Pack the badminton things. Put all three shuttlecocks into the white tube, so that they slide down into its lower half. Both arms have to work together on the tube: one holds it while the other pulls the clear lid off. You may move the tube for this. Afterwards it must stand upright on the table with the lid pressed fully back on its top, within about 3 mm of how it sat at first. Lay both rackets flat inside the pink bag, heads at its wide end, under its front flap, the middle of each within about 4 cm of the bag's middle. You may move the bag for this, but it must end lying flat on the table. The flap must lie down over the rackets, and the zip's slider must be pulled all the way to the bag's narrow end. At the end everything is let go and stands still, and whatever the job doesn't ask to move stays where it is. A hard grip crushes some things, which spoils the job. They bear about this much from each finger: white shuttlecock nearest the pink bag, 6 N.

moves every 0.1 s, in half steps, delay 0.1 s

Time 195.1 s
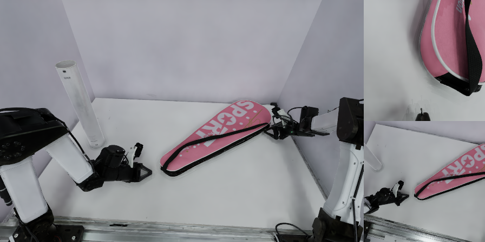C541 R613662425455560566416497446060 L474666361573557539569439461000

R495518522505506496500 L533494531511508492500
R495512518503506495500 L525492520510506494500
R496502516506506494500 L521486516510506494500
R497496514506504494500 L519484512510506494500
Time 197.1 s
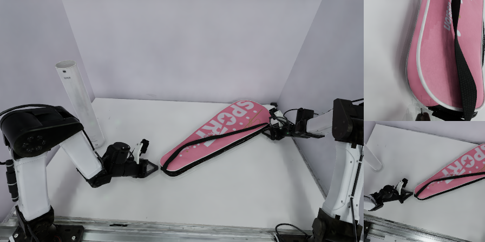C541 R612664428458559569414500448060 L478665365576552539565439454000

R493504512498502499491
R501504507497502501491
R504504505497500501482
R506504506499500502488
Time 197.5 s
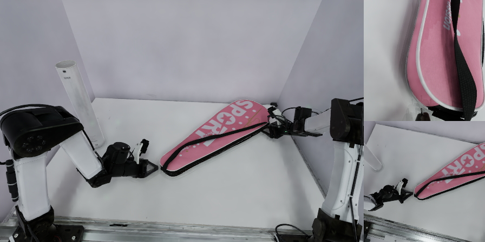C541 R611664430459559570414501449048 L478665365576552539565439454000

R507504504497500501482
R507506499497500501489
R507504499497500501493
R506506497
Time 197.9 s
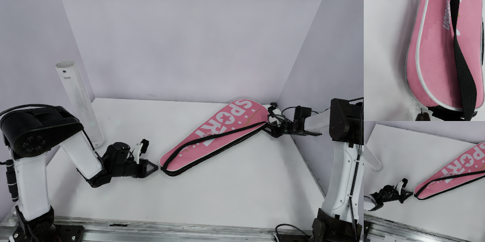C541 R612664431459559570414501449031 L478665365576552539565439454000

R506506497
R506506497
R506506497
R506504497
R505504496
R502502496
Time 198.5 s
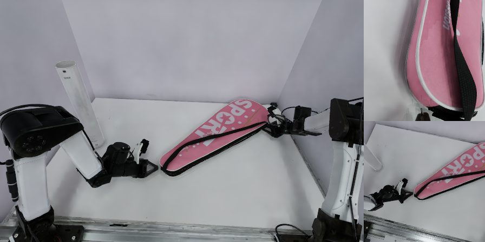C541 R612664431459559569414501449031 L478665365576552539565439454000

hold
hold
R500500500500498500495
R500500500500498500495
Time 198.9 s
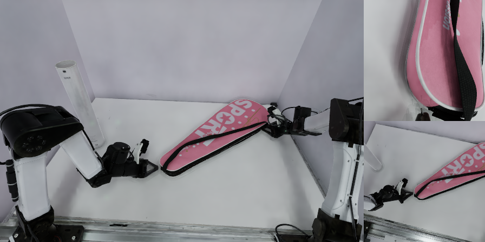C541 R612665431459560569414500449029 L478665365576552539565439454000

R500500500500498500495
R498498499502498501495
R498498499501498503495
R498498499501500503495
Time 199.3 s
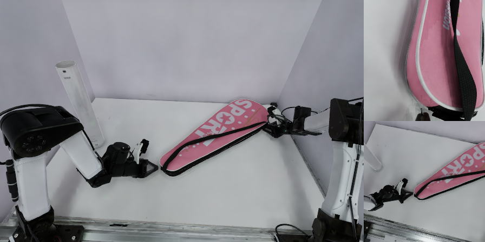C541 R612665431459560569414500449023 L478665365576552539565439454000

R498498499502500501495
R498498499502500501495
R498498499500500500495
R498498499500500500495
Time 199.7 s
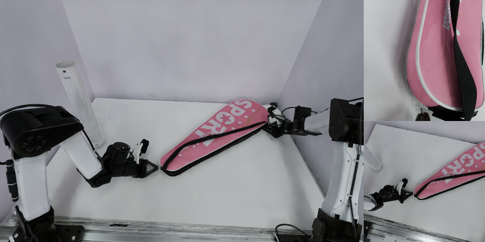C541 R612665431459560569414500448016 L478665365576552539565439454000

R500498500500500500495
R498498499500500500495
R498498499500500500495
R500500500500500500495
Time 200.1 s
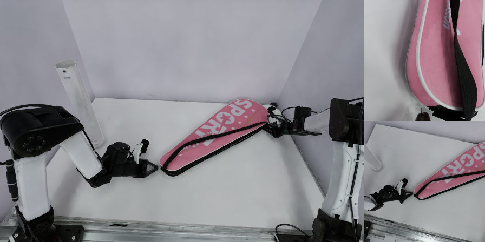C541 R612665431459560569414500448014 L478665365576552539565439454000

R500500500500500500508
hold
hold
hold
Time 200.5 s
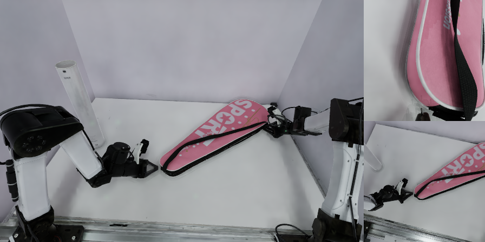C541 R612665431459560569414500448014 L478665365576552539565439454000

R493500496
R486500493500498500500
R481500488
R479500484
R474498481500498500500
R470498480
R459496476
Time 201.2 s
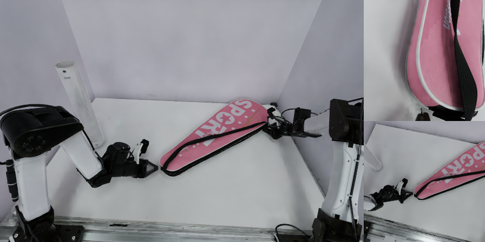C541 R611665429457559569415500448013 L478665365576552539565439454000

R447492472
R440494468
R437494469
R442494469
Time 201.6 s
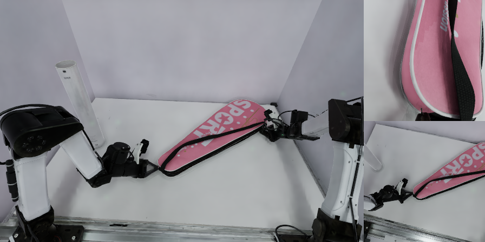C541 R605665425456558568416499446013 L478666365576552539565439455000

R443494470
R442492469
R440494468
R434492463
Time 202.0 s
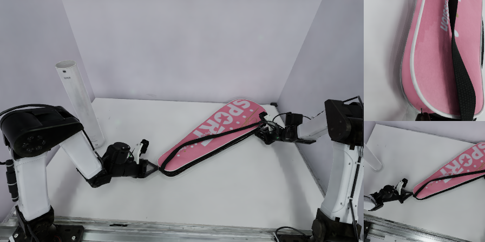C541 R596665420455559568416499445013 L478666365576552539565439455000

R431492459499504497500
R436492459500508496500
R439492461500510496500
R441492462500512496500
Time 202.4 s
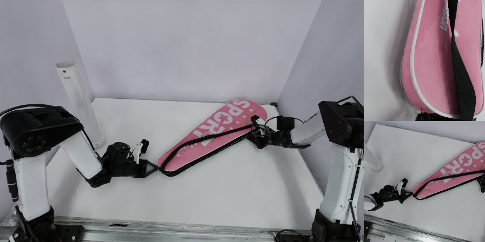C541 R583665413453559565418498443013 L478666365576552539565439455000

R443492463500512496500
R443492463503512495500
R443492463503514495500
R444492464503514495500
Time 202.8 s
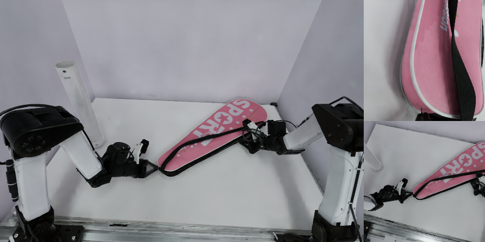C541 R572665405452559565419498442013 L478666365576552539565439455000

R444490464502514496500
R446490465502514496500
R449490464502514496500
R448490466504516497500
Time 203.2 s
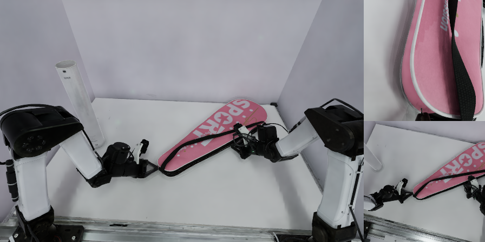C541 R561666398452560564419498441013 L478666365576552539565439455000

R448490466504516497500
R448490466504516497500
R449490464504516497500
R449490464504516497500
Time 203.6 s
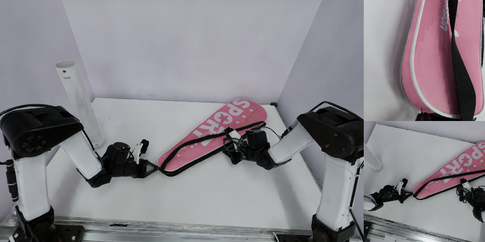C541 R551666392452560564419498441013 L478666365576552539565439455000

R451490465504516497500
R451490465504516497500
R452490466505518498500
R452490466505518498500
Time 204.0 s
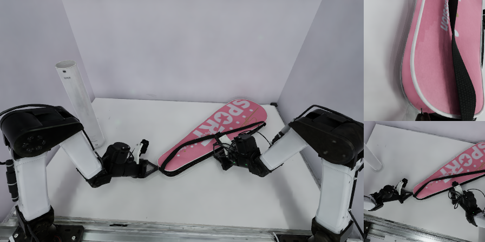C541 R540666385452561563420499440013 L478666365576552539565439455000

R452490466505518498500
R453490468506518497500
R454490471506518497500
R453490473506520497500
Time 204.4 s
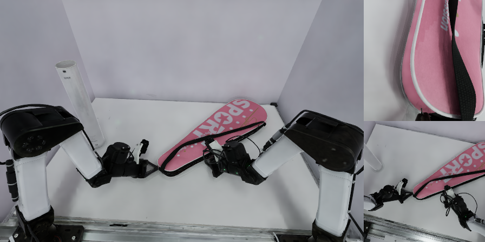C541 R529666377452561563420499440013 L478666365576552539565439455000

R449488477505520498500
R446490478505520498500
R447496476504518497500
R451502474505518496500
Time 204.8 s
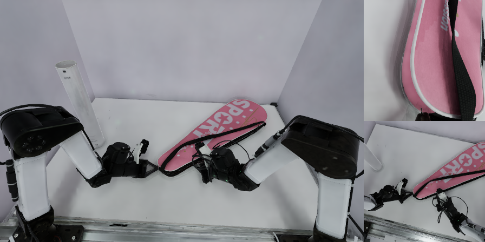C541 R518664370451560564420499440013 L478666365576552539565439455000

R451504474503518495500
R451502474506520494500
R450500476505520496500
R459500478506520494500
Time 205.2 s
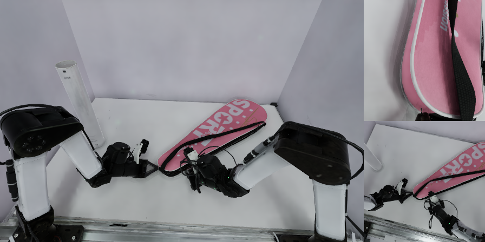C541 R506664362451560563420498440013 L478666365576552539565439455000

R468500483506518494500
R479502489506518494500
R481500490507518495500
R481500490507518495500
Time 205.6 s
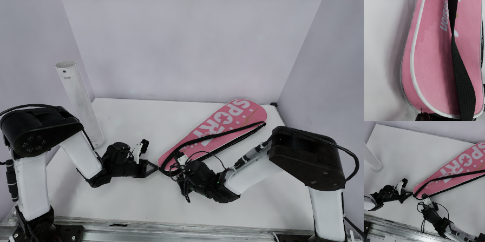C541 R499664358452561563419498441013 L478666365576552539565439455000

R479498489507516495500
R478498491507516495500
R480496491507516495500
R490498497509516496500
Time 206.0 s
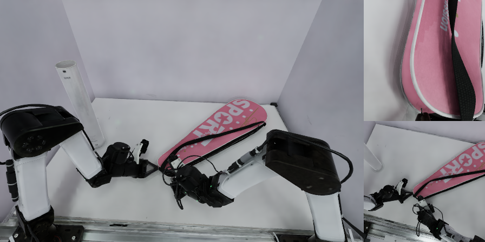C541 R493665354453561564419499441013 L478666365576552539565439455000

R501498503509514496500
R510498510509514496500
R513498514509514496500
R511498513508514498500
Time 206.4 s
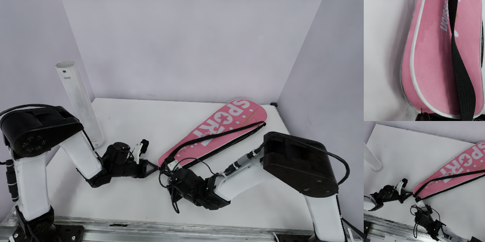C541 R492665353453561564419499442013 L478666365576552539565439455000

R511498513508514498500
R510498512506512497500
R507494508506510497500
R503492506505506498500
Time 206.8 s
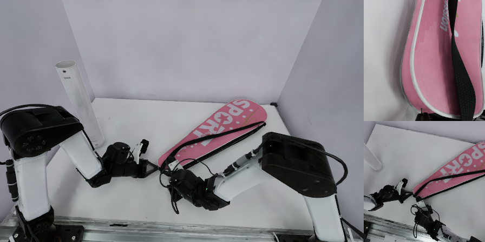C541 R493665354457560567416501445013 L478666365576552539565439455000

R503494504
hold
hold
hold
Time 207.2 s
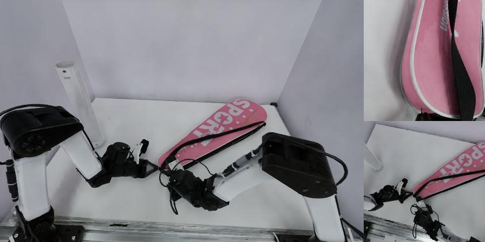C541 R494664355458559569415502447013 L478666365576552539565439455000

hold
R495500497
R492500494
R487500491
R483500489
R488502493
R495504497
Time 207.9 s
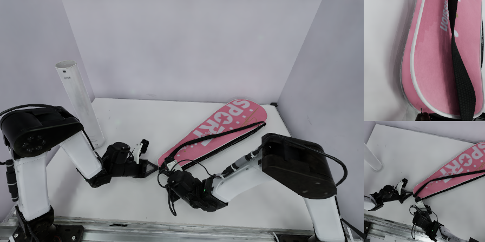C541 R491664353457559569416502446013 L478666365576552539565439455000

R500504500
R502504501
hold
hold
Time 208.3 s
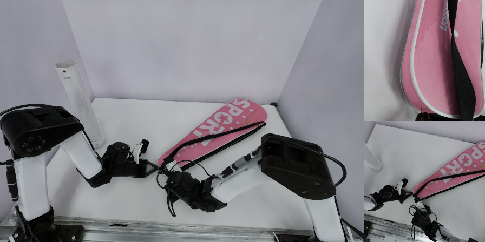C541 R491664353458559569416502446013 L478666365576552539565439455000

hold
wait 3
R495500497
R489500494
R485500490
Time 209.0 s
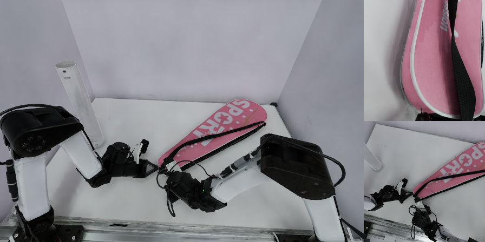C541 R491664353458559569415502447013 L478666365576552539565439455000

R484500487
R490502488
R497502494
hold
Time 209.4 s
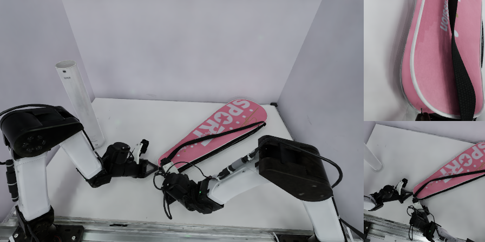C541 R489664352458559569416502446013 L478666365576552539565439455000

hold
hold
hold
R500502500500500500514
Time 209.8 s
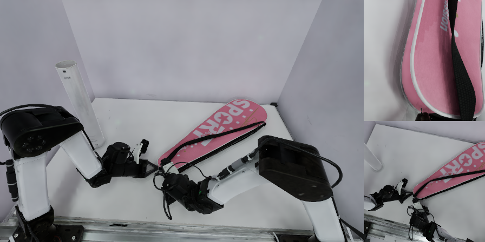C541 R489664352458559569416502447013 L478666365576552539565439455000

R499500502500500500510
R499500502500500500529
R496500503500500500521
R496498503500500500515
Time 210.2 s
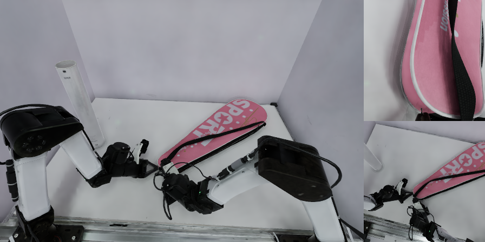C541 R489665352458559569416502447037 L478666365576552539565439455000

hold
R510486485
R521472468
R533456454
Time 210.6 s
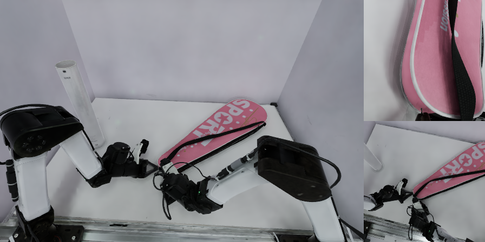C541 R489665351459560569415503447045 L478666365576552539565439455000

R547438446
R572412463497500501500 L481486490
R593400482494500499500 L461474479
R619400502489500494500 L444440482506502510514
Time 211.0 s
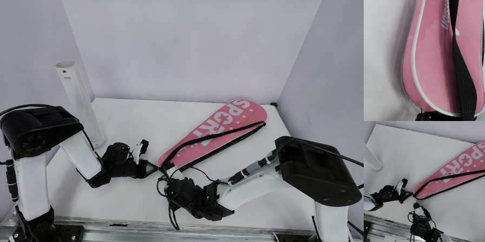C541 R495657344458560568416503445045 L477666364575553539566439455000

R630406510485498490500 L443404492517504518510
R637420514481494485506 L452376509530512534525
R642434510479490480506 L450382510532514551515
R642444501476486476506 L447398515531512566528
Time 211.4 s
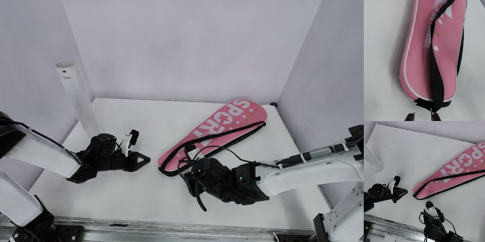C541 R511638346458562567415500447049 L470647364574549546567447448020

R642450493475484475500 L440406516530510575518
R641452491473482474500 L432414514529510581528
R638450487473482474500 L430412513531510582517
R632440486474480477505 L442446503520508565511
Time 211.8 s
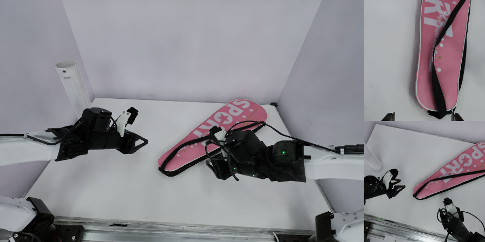C541 R534624350463570561415501447052 L465624371561557555575482436059

R625430487475480480505 L455482492510506546500
R626430485474478481506 L468512483500504530500
R624432480473476483500 L479514484497504519500
R583464472477476488500 L488500489501504512500
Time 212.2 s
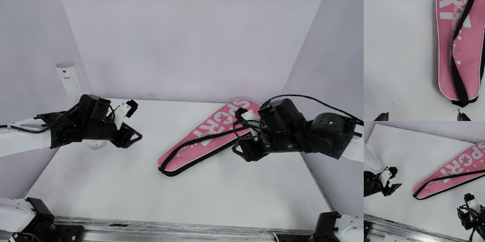C541 R554609355468577555415503447059 L460622371551564557576496435059

R540490462481476492500 L492494494501504507500
R505512460485476494500 L496490495
R494512469489480499500 L498484499
R491504479494486503500 L504482502
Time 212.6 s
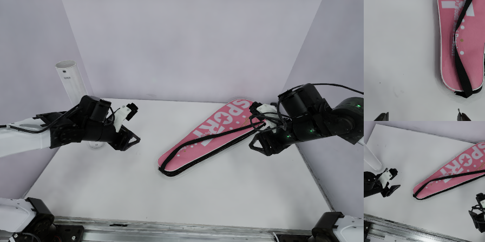C541 R561608352471582549418504443059 L458623370549567555575499434059

R490500485495488504500 L504486502
R492498489497492505500 L504492502
R495498493498494504500
R497496496
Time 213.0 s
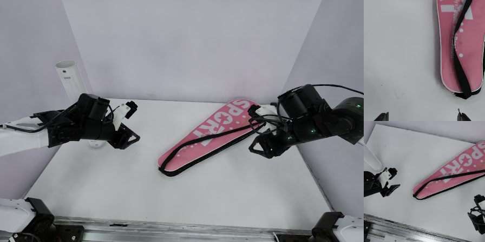C541 R560609350467583545421502439059 L459621370550566556575499434059

hold
R502498501
R504498502
hold
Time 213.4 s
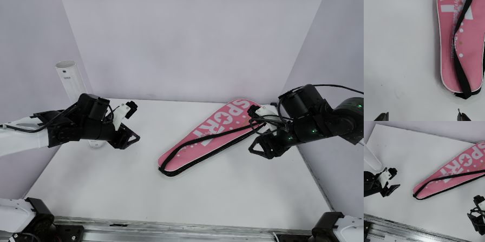C541 R559608350466583545421501438059 L459621370550566556575499434059

hold
hold
hold
R523524537505504503500 L512536490488496485485
R545550574509504505500 L525574479477492470485
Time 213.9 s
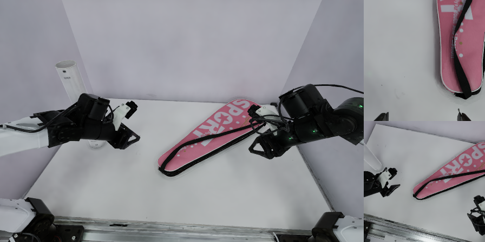C541 R560608350466582545421501438059 L459621370550566556575499434057

R563574603511504508500 L535610469467488455474
R559582615515498510500 L539634460457488448484
R547578620519490512500 L547628462457488441474
R541574624522488514500 L557612465459488436484
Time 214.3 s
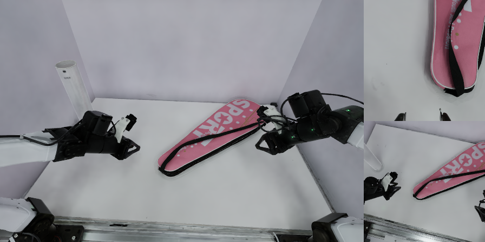C541 R572619363469582549416500446059 L461637366556566550578478441027

R542570626525488513500 L560598468464488436482
R544568627527488514500 L562586472468490436491
R546566626529490513505 L559560491482492448490
R549568626529490513505 L555538507492496460500
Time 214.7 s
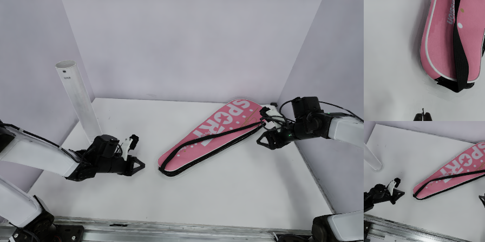C541 R584634383465577554415499447061 L467661360567562540574448458000

R550568624529492513505 L549512519503500470500
R552566625527492512500 L542502522508502477500
R554558628529494513500 L539498521507502483500
R557546636532494512500 L535498519505504487500
